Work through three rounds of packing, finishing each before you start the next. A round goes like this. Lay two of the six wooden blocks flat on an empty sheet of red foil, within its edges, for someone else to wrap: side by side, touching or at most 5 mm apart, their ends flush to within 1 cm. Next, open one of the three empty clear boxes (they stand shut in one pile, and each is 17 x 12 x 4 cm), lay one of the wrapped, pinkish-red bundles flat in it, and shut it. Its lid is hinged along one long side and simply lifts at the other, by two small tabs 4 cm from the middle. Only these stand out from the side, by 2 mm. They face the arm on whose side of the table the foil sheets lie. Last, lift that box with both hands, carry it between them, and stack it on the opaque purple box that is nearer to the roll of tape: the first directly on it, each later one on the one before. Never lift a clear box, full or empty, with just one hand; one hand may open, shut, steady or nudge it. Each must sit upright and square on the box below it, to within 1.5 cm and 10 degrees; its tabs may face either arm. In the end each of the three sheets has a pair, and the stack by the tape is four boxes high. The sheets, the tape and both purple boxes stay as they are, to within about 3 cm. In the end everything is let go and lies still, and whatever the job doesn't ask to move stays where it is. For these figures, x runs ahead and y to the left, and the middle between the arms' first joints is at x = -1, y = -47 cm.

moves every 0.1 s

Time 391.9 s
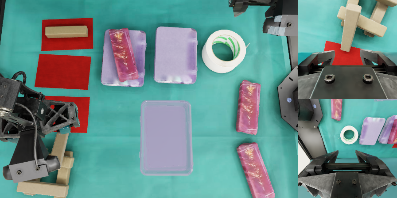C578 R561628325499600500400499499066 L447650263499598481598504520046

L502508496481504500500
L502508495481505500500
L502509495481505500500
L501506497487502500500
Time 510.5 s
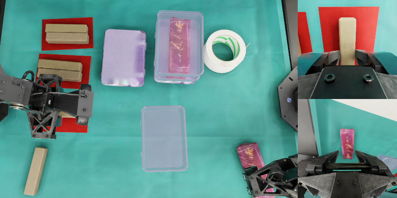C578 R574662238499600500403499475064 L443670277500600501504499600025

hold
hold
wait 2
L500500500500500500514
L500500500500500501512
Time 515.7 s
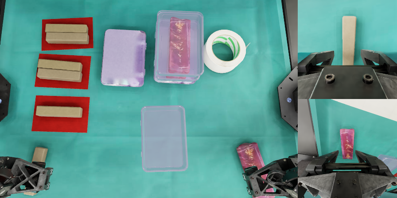C578 R574662238499600500403499475064 L431662240501600500599499485049

L497502499
L498501499
hold
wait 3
L500505500501501500500
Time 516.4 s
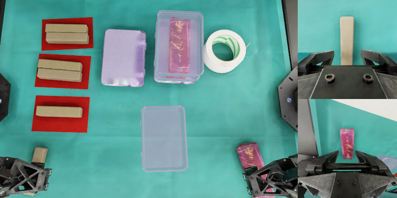C578 R574662238499600500403499475064 L430663240501600500599499484049

L500511501
L501514501
L500516501
L501515500
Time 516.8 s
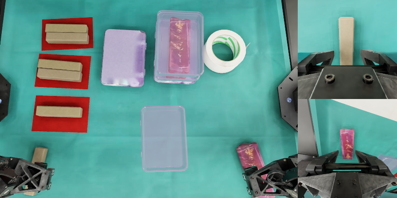C578 R574662238499600500403499475064 L430668240501600501599500483049

L501515500
L501510501500500500465
L501505500500500500465
L500501501500500500477
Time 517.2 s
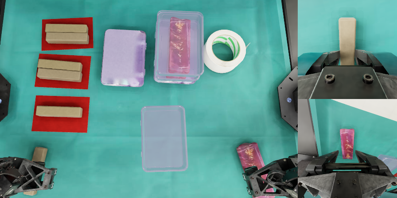C578 R574662238499600500403499475064 L430671240501600501598500483025

L500500501500500500490
L500500501500500500490
L500500501500500500490
L501486503
L503471505
L505463508499493499490
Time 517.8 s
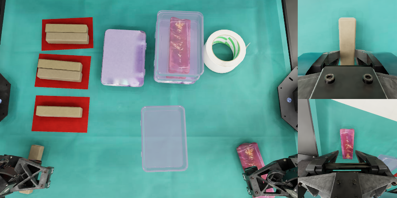C578 R574662238499600500403499475064 L429666242499600502598501482025

L510461509498486498490
L512473510499480498490
L511483510499478498490
L511491510499477498490
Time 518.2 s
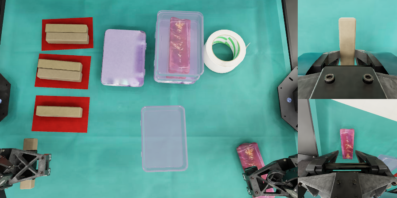C578 R574662238499600500403499475064 L431659245499600502600501504025

L511493509499477498490
L510495511499476498490
L510495511499477498490
L508496512500477499490
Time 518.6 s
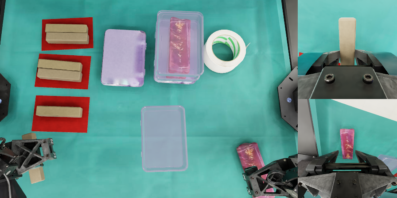C578 R574662238499600500403499475064 L433658249499600501595500531025

L508497512500477499490
L508496512500476499490
L507497513500477499490
L507497513500477499490
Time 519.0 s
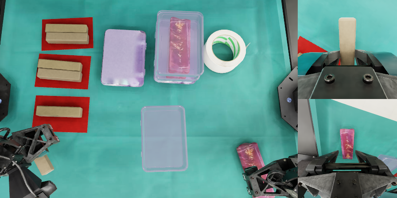C578 R574662238499600500403499475064 L435658252499600502583500556025

L507497513500477499490
L506497513500476499490
L507496513499476499490
L507497513500477499490
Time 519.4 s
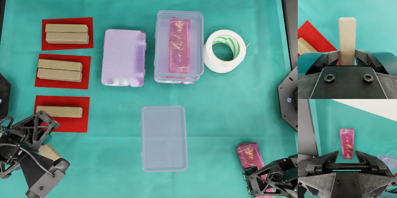C578 R574662238499600500403499475064 L437658256499600501565500576025

L508497513500477499490
L507497512500477499490
L507497513500477499490
L507497513500477499490
